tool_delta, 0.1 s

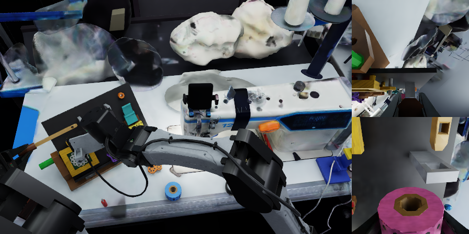R -211 657 454, -47 49 73, -31 -87 39, 48. L -387 648 356, 27 46 84, -36 -76 54, 17. Camera 820, 0 81 58, 100 0 0

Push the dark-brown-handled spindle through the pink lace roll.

R504519500492502504486 L500500500500500500484
